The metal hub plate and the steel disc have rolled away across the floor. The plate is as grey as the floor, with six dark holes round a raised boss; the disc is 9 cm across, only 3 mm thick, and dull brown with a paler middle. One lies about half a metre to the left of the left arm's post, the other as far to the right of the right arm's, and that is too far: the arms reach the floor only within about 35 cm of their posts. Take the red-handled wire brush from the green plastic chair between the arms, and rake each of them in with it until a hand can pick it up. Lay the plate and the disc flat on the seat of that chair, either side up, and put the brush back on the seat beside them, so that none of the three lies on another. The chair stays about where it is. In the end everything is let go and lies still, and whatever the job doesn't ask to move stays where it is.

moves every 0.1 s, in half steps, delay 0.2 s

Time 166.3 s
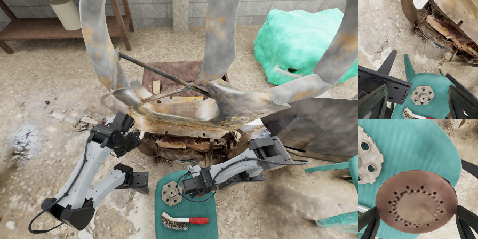C559 R527728278496600500590503544093 L444679319507598521584483551074

R509556493
R512562497502498494490
R518554499501498492490
R514544499502498494490
R512536499
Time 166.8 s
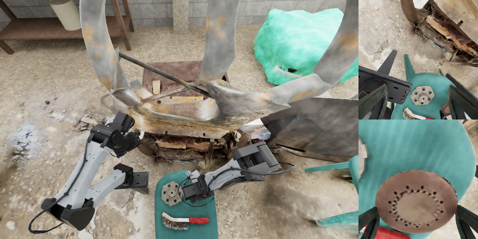C559 R528738276498600501589501546093 L444679319507598521584483551074

R510526499
R510524501
R508524501
R508526501
R510524501
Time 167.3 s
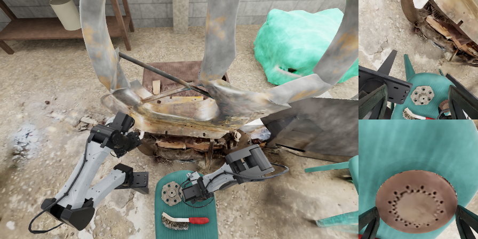C559 R528743276499600501589501547093 L444679319507598521584483551074

R510522501
R508522501
R508518503
R510514503
R508510503
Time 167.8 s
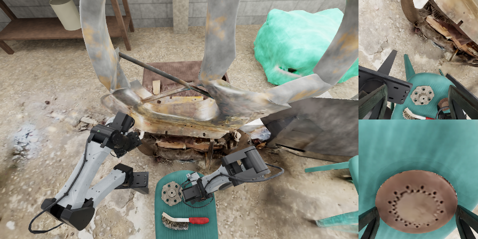C559 R528746276499600501589501547093 L444679319507598521584483551074

R508508501
R506508502
R506508502
R506508502
R504504502
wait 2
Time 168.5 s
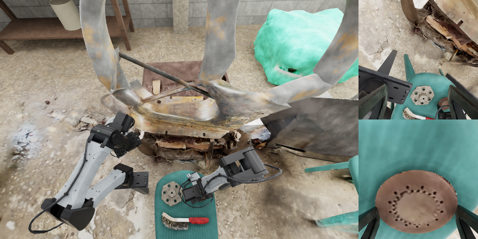C559 R529748276500600501589499546093 L444679319507598521584483551074

hold
R500500500500500500514
R500500500500500500506
R500500500500500500505
hold
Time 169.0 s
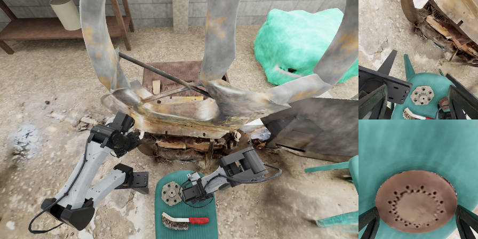C559 R529748276500600501589499546095 L444679319507598521584483551074

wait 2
R500486500
R500472500
R496432498
R488394495498500506500
R471364488495500512500
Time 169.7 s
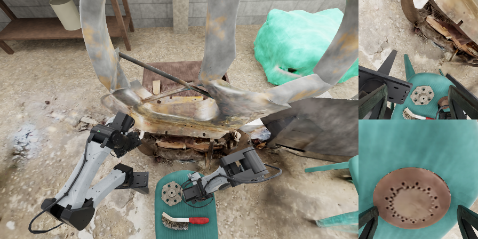C559 R532747277504600502588496546098 L444679319507598521584483551074

R459354485493500517500
R463398487493500515500
R467444489495500514500
R481476494497500508500
R486480495
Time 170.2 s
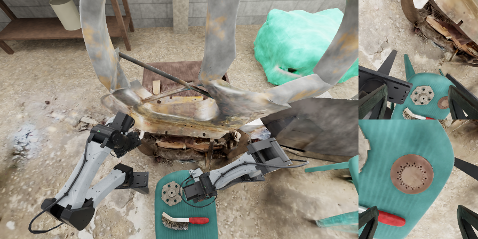C559 R530725276502600502589498546098 L444679319507598521584483551074

R486480495
R486480495
R486482495497500506500
R488486495
R494492497
